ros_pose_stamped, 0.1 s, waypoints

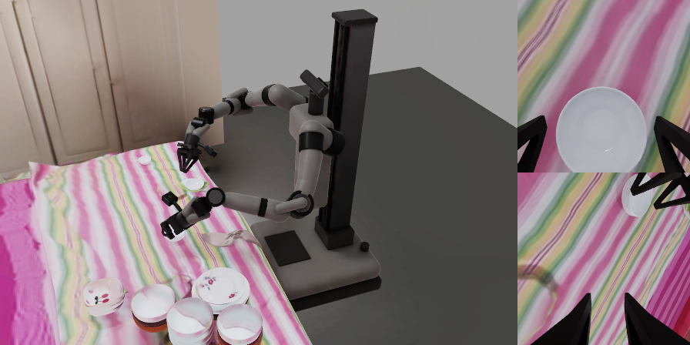R 543 -57 153, 44 52 -73, 47 56 69, 27. L 632 146 51, 34 -57 -74, -86 -51 -1, 89. Base. Camera 800 1586 1258, -27 -78 -56, -95 32 0
right_pose: {position: {x: 0.5434, y: -0.0566, z: 0.1527}, orientation: {x: 0.317, y: 0.873, z: 0.346, w: 0.128}}
right_gripper: {position: 0.0265}
left_pose: {position: {x: 0.6323, y: 0.1458, z: 0.0506}, orientation: {x: 0.810, y: -0.465, z: 0.312, w: 0.176}}
left_gripper: {position: 0.0891}
base: {forward: 0.0000, left: 0.0000, turn_left: 0.000}

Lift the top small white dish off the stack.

right_pose: {position: {x: 0.5435, y: -0.0567, z: 0.1527}, orientation: {x: 0.317, y: 0.873, z: 0.350, w: 0.124}}
right_gripper: {position: 0.0275}
left_pose: {position: {x: 0.6318, y: 0.1451, z: 0.0485}, orientation: {x: 0.810, y: -0.466, z: 0.310, w: 0.174}}
base: {forward: -0.0002, left: 0.0002, turn_left: 0.000}
